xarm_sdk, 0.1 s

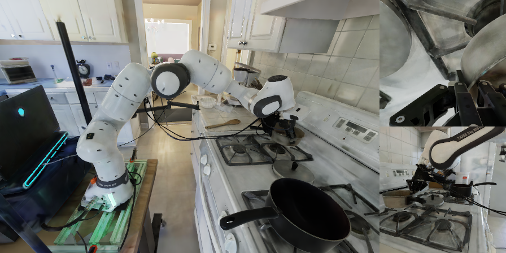R 836 111 81, 48 3 -87, 22 96 16, 7. Camera 322 -503 496, 2 88 -48, 100 -2 1
arm.set_servo_cartesian([836.2, 111.5, 81.0, 169.6, 27.3, 162.2])
arm.set_gripper_position(67)

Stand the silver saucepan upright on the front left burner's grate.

arm.set_servo_cartesian([833.3, 114.4, 88.3, 168.5, 26.8, 162.1])
arm.set_gripper_position(0)
